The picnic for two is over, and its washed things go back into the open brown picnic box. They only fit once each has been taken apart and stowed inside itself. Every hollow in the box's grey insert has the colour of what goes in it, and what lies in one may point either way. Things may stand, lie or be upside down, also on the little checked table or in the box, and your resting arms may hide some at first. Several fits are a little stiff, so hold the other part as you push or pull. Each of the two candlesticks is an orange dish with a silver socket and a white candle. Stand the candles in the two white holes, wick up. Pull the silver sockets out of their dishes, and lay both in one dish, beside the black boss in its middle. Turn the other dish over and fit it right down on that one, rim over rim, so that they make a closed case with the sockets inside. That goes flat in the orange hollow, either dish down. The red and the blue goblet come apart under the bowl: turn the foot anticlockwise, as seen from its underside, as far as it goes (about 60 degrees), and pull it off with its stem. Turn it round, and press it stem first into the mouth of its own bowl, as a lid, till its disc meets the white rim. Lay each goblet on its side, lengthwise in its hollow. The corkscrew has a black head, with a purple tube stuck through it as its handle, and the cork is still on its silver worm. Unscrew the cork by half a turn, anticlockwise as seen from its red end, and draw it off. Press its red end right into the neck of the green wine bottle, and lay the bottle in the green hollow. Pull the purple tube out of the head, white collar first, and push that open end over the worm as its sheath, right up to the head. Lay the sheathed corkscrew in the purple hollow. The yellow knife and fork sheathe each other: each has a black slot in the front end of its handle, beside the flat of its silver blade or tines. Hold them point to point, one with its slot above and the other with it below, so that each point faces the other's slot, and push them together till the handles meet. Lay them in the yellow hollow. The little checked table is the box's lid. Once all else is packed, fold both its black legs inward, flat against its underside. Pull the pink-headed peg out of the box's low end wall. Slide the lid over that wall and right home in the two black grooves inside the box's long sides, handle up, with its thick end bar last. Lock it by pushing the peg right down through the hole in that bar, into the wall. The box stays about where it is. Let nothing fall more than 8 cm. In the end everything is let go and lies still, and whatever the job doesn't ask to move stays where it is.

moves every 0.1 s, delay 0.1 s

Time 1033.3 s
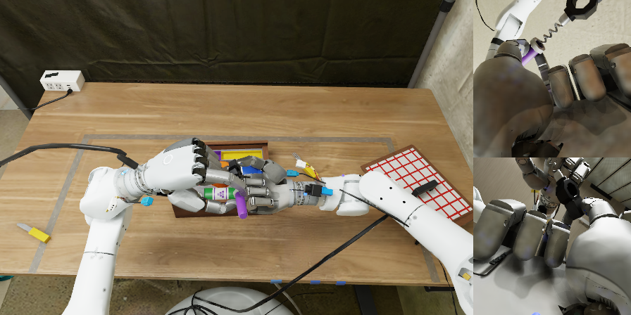C553 R502633351451415483580448529012e604630288 L505624327589545489546419535011e435658269

L499502505
L499503506
L499502505
L499502505
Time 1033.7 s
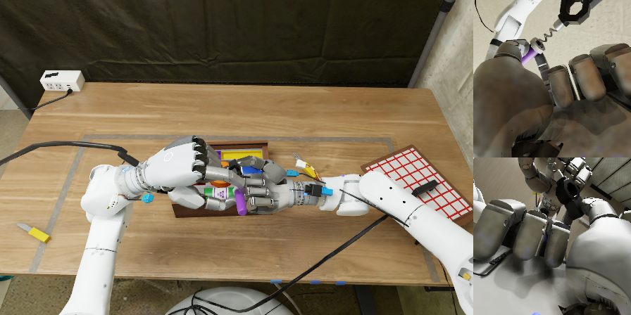C553 R502633351451415483580448529012e604630288 L505625329589545489546418535011e435657271

L499503506
L499502505
L499502505
L499503506
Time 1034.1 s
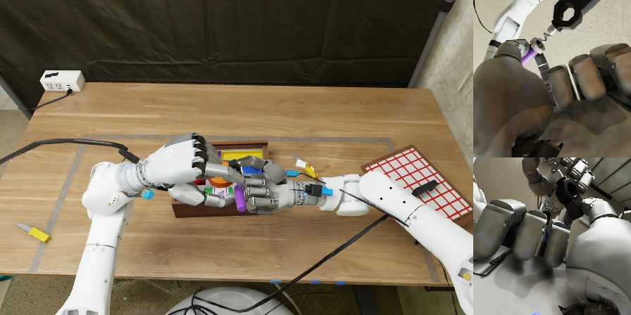C553 R502633351451415483580448529012e604630288 L504626331589545489546419536011e436657273

L500502505
L500501506e534499506
L500502507e528498506
L501501507
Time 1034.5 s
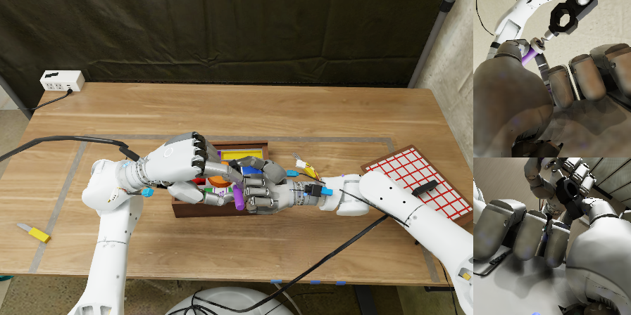C553 R502633351450415483580447529012e604630288 L504627332588546488547419535011e442656275

L499501506
L499503506
L499503505
L499502505499500501493
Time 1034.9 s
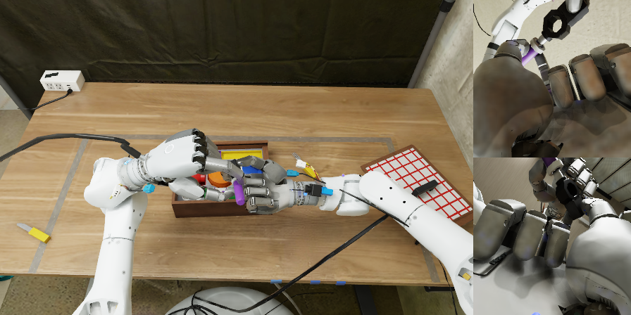C553 R502633351451415483580448529012e604630288 L504627335588545488546419536011e444656276

L499502504
L499501503
hold
hold
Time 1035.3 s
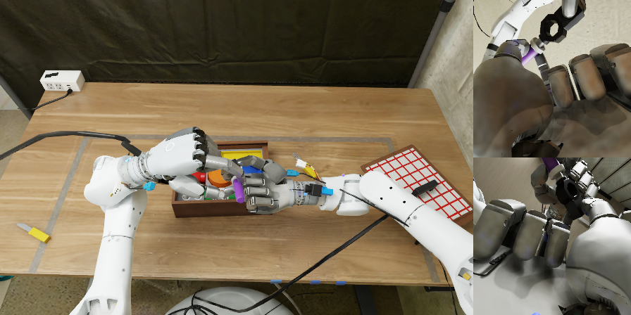C553 R502633351451415483580448529012e604630288 L504628336588546488547420537011e444655277

hold
L499501502
L499502504
L499502506
L499502506
L499503506
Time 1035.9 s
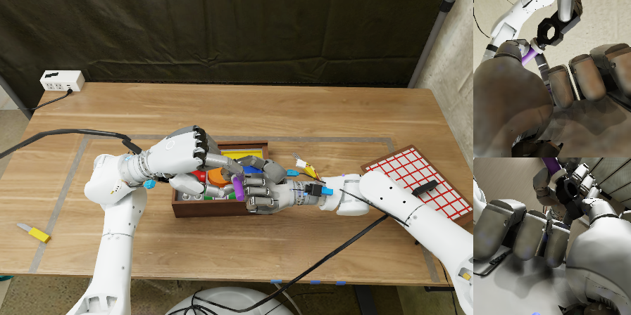C553 R502633351451415483580448529012e604630288 L504628337588546488548420538011e444655278

L498502506499499501493
R500500498 L498501505
R499500497 L498501504
R499500497 L498501503
